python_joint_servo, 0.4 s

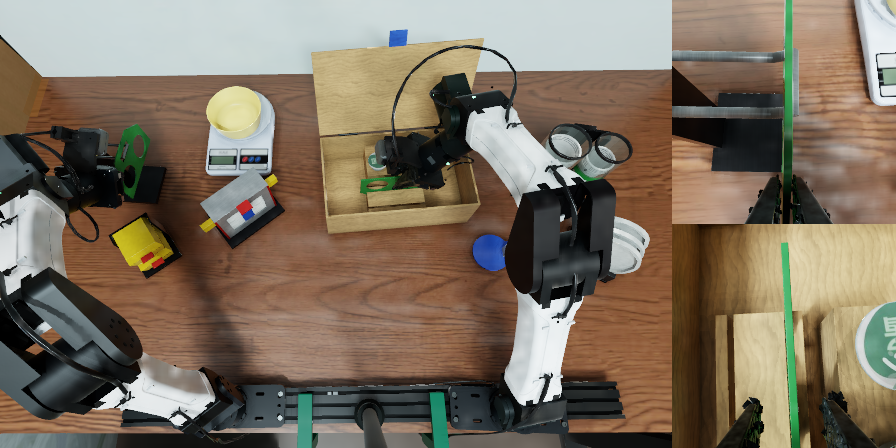R joints 13 129 105 -61 -34 -82, 426 -68 83, -5 57 -82, 100 8 0, 24. L joints 36 105 79 -33 26 35, 403 466 148, 64 -5 -77, -8 -100 0, 3. Camera 64 34 799, 35 3 -94, 1 -100 -3
right.servo_j([0.223, 2.260, 1.837, -1.069, -0.596, -1.438])
right.gripper.move(0.024)
left.servo_j([0.634, 1.830, 1.386, -0.572, 0.447, 0.612])
left.gripper.move(0.003)

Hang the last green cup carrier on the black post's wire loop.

right.servo_j([0.222, 2.270, 1.845, -1.070, -0.605, -1.438])
right.gripper.move(0.000)
left.servo_j([0.636, 1.834, 1.392, -0.572, 0.449, 0.615])
left.gripper.move(0.000)
